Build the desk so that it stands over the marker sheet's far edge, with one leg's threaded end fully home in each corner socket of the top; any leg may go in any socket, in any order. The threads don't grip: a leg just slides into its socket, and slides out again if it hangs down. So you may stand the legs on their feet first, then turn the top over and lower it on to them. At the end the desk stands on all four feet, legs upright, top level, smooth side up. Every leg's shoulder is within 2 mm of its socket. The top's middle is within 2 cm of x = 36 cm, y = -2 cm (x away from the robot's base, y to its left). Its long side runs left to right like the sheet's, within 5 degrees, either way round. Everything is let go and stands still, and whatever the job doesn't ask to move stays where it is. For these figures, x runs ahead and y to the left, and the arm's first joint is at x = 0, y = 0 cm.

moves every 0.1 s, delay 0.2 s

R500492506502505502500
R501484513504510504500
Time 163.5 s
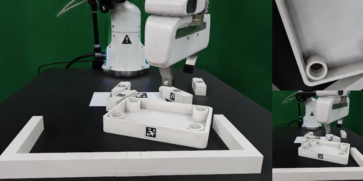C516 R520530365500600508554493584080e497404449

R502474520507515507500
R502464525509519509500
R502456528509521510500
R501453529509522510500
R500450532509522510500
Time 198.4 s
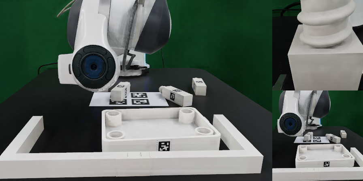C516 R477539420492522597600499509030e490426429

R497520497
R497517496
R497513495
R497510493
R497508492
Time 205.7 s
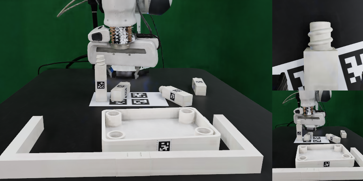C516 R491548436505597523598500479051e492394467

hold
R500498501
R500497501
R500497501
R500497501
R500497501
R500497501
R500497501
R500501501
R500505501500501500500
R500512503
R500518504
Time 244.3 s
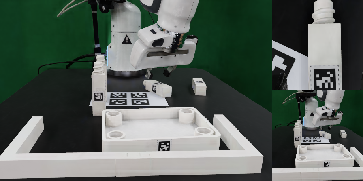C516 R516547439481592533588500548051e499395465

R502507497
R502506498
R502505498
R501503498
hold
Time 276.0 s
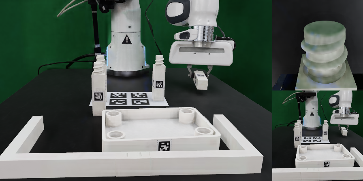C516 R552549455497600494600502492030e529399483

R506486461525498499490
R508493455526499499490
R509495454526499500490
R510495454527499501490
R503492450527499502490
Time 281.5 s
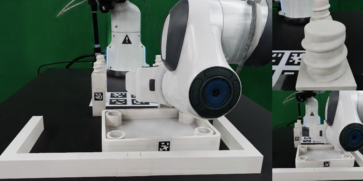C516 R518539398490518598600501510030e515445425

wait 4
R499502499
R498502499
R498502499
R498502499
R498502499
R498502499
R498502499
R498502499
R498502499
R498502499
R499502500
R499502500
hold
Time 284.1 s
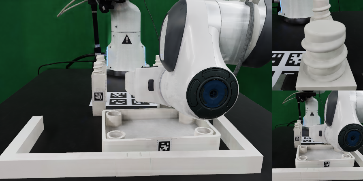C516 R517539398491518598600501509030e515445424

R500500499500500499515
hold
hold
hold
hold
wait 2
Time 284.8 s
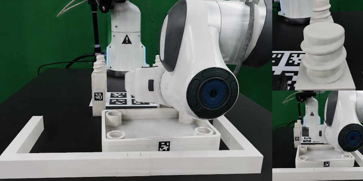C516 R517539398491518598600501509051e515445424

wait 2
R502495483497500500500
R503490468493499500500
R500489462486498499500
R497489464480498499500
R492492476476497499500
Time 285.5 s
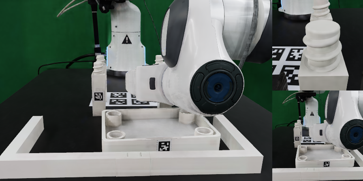C516 R518537390491527596600499510051e514443425

R488492488474497499500
R486490499474496499500
R485488507474496499500
R485487511474496499500
R484487513473496499500
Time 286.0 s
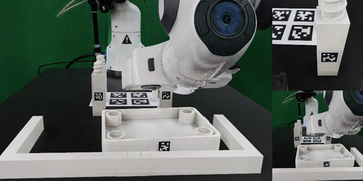C516 R515538380491558581599500511051e513433430

R482487512473496499500
R481488511473496499500
R478488508474496498495
R476488505474497498495
R469488497474498498494
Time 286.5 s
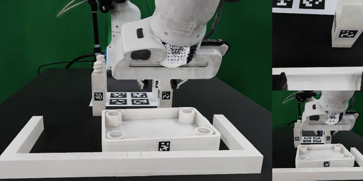C516 R510537378491581558599502514049e512418439

R463489489473498498500
R459490484473499498494
R458491481473499498500
R464491486474499497495
R471490491475499495500
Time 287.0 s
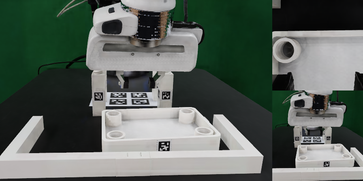C516 R496536367493597522599504514039e506409446

R477488495475500493500
R481486497474501491500
R484486499476500492500
R486486501478500493500
R492489506486500496500
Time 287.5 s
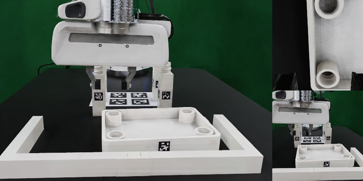C516 R487534360499600491599502513037e501406448

R497491508493500497500
R502492510497500498500
R505493509
R505493510
R504494511
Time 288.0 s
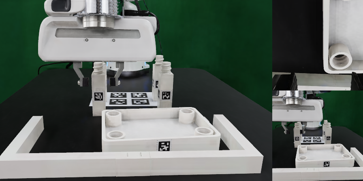C516 R483533359501598480599501512037e497405449

R503494510
R501495507
R500496504
hold
hold
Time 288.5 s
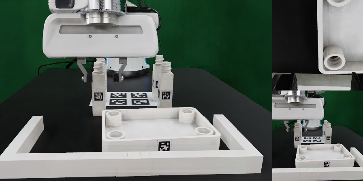C516 R485531362503598479599500513037e497403451

R500503498
R501503498
R500503498
R500503498
R499503498
R499503498
R499503498
R499503498
R499513496
R500523495
R500536494
R500546492
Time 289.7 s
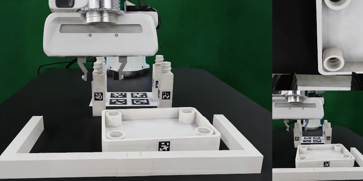C516 R485532363503598479599500512037e496404449

R499550491
R499550490
R499543490
R499536490
R500524490
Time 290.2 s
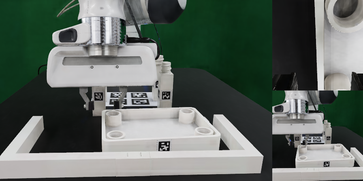C516 R484550363502598480599500512037e495413440

R501515491
R501507492
R502503493
R501500494
R501500494
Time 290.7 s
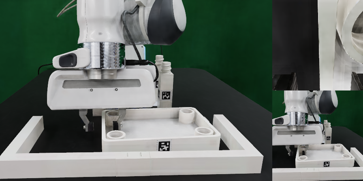C516 R484556362502598480599500512037e494418435

R501500495
R501500495
R501500496
R500501497
R500501498
hold
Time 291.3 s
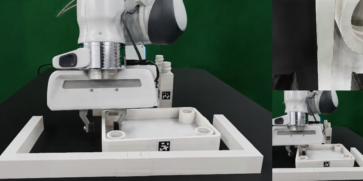C516 R484556361503598479599500512037e493418434

hold
hold
hold
hold
R500499501500500500462
R500499501500500500462
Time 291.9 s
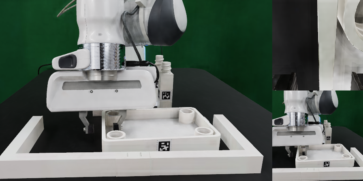C516 R484556360503598479599500512030e493419434

R500499501500500500477
R500499501500500500494
R500499501500500500494
R500499501500500500494
R500484502
R500470503
R499456505504500500494
R500445509508500500494
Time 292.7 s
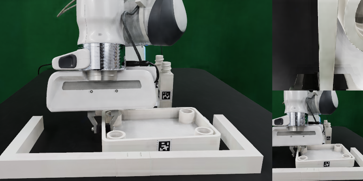C516 R484555360502598478599500513006e495416436

R501451512515501498494
R502461514520502497494
R501473515525502497494
R498481512527502499494
R495484509528501502494
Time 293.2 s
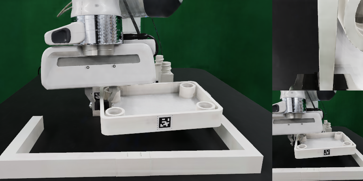C516 R485542362507600498599493513006e498411441

R494484507528501505494
R494485506528500507494
R493486506528500509494
R492487506529499510494
R490487506529499511494
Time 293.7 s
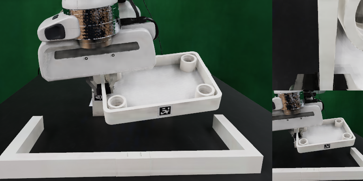C516 R485537366508595529599488511006e498412441

R489488506529499511494
R488488506529499512494
R487490506529498512494
R486491507529498512494
R485494506528498512494
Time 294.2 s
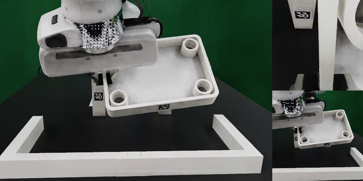C516 R485532371502578563599489510006e500422433

R484497506528498512494
R483500505529498513494
R484502504529497513494
R485505502529496513494
R486507500529496513494
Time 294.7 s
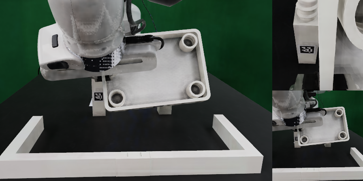C516 R483533375497555584599491510006e501436425

R487507499526496512494
R487507499524496511494
R488508497517496510494
R490508496510496508494
R492505494505497507494
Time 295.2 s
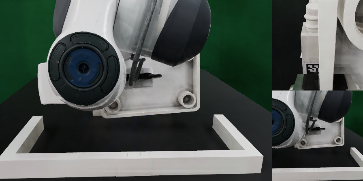C516 R481538377492527596599495510006e499456418

R493501495503497506494
R494496496502497506494
R494497496502497506494
R494497497502497506494
R493498498502497506494
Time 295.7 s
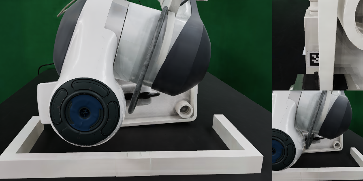C516 R480542377491524597599495510006e498465417

R493498498502497506494
R493498498502497506494
R493498498501497506494
R493498499501497506494
R494498499501498506494
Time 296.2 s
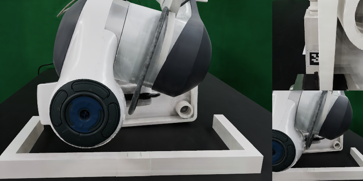C516 R480542376490523597599496511006e497466417

R496498500501499505494
R499498500501500504494
hold
hold
hold
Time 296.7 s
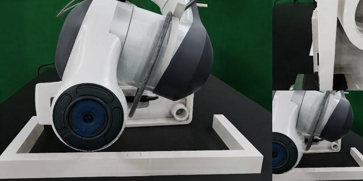C516 R479542376487522597599500513006e497468417

hold
hold
R500499500500500500526
R500499500500500500526
R500499500500500500519
hold
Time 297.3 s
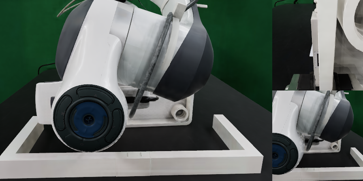C516 R479541376487521597599501513029e497468417

hold
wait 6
R502497487494500499500
R504495475487500498500
R507489471483497492500
R509484473480495487500
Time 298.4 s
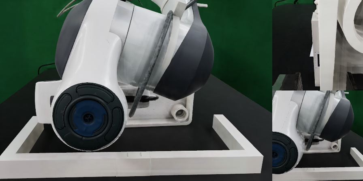C516 R479541374487524596599501513031e497466417

R511483481482491482500
R514483489485487480500
R515486497489483480500
R514490502491480481500
R512492505491479481500
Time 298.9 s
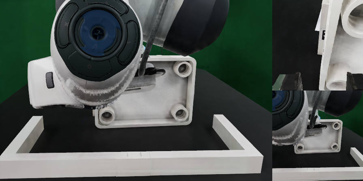C516 R481536363481549585595487528031e499455419

R510493506491478481500
R509491506490479481500
R508489506489479481500
R509487506488479481500
R509486507488479481500
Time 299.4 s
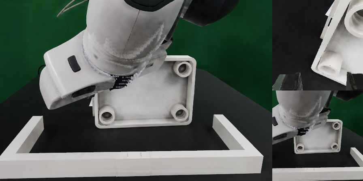C516 R484534360473564572581474553031e502440424

R511486508488479482500
R512486509487479482500
R513488510487479482505
R514488511487479482505
R514488513487479482506
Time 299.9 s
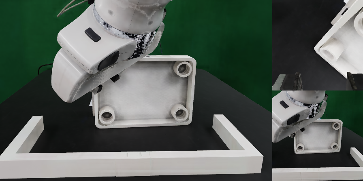C516 R486530357473578556561469573033e502427430

R515487513486479483500
R516484514486479483506
R518482516486479483500
R521477521485479483507
R524474525485479483505
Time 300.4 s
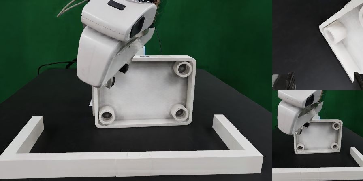C516 R491527357479591536535473589042e500414440

R531470537485479483508
R536466548485480482506
R540467559485480483508
R540469566484480484505
R531487557485482488505
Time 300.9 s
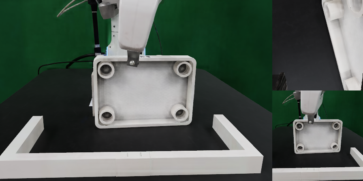C516 R502518364490598515507485599054e497401454

R521505546487484491500
R511510530491489494500
R505510518495494496500
R503505509498497497500
R503500505498498497500
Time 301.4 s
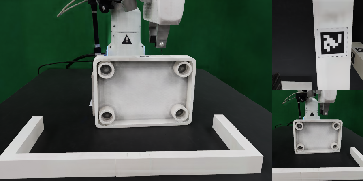C516 R510518378498600501488498599059e495393468

R503498504498499497500
R503498504498499498500
R502499505
R502498505
R501497504
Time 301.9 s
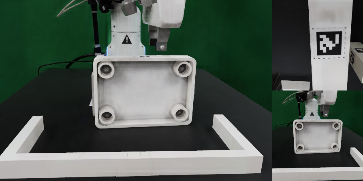C516 R510518378499600500487500599059e495393468

R500497503
R499497501
R499498500
hold
hold
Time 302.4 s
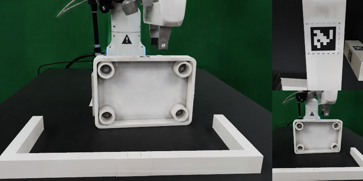C516 R511517380500600499487501599059e495393469

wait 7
R499506500
R499510500
R499516500
R500521499
R500524498
R500524497
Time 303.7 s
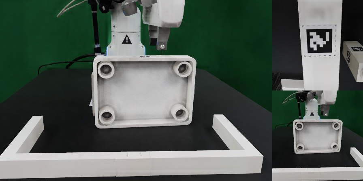C516 R510519380500600500487500599059e495393468

R500520497
R500516496
R500510496
R501506496
R501504496
